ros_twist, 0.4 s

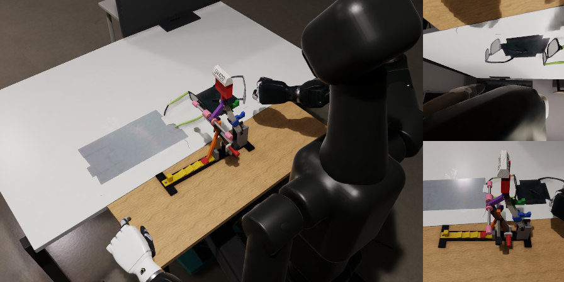R 501 -205 155, 78 -25 -57, 25 97 -7, 26, tips -31 85 170, -32 134 177, -33 99 117, -52 101 114, -69 103 109. L 277 397 162, 78 -40 -49, 63 45 64, 31, tips -7 86 173, -7 137 185, 6 98 122, 25 101 123, 44 103 122. Camera -267 552 1054, 55 -39 -74, -58 -81 0

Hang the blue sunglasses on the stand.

right_twist: {linear: {x: 0.092, y: -0.059, z: -0.036}, angular: {x: 0.27, y: 0.17, z: -0.26}}
right_gripper: {position: 0.026}
right_thumb: {thumb_x: 0.000, thumb_y: 0.000, thumb_z: 0.000}
right_index: {index_x: 0.000, index_y: 0.000, index_z: 0.000}
right_middle: {middle_x: 0.000, middle_y: 0.000, middle_z: 0.000}
right_ring: {ring_x: 0.000, ring_y: 0.000, ring_z: 0.000}
right_little: {little_x: 0.000, little_y: 0.000, little_z: 0.000}
left_twist: {linear: {x: 0.000, y: 0.000, z: 0.000}, angular: {x: 0.00, y: 0.00, z: 0.00}}
left_gripper: {position: 0.033}
left_thumb: {thumb_x: 0.000, thumb_y: 0.000, thumb_z: 0.000}
left_index: {index_x: 0.000, index_y: 0.000, index_z: 0.000}
left_middle: {middle_x: 0.000, middle_y: 0.000, middle_z: 0.000}
left_ring: {ring_x: 0.000, ring_y: 0.000, ring_z: 0.000}
left_little: {little_x: 0.000, little_y: 0.000, little_z: 0.000}
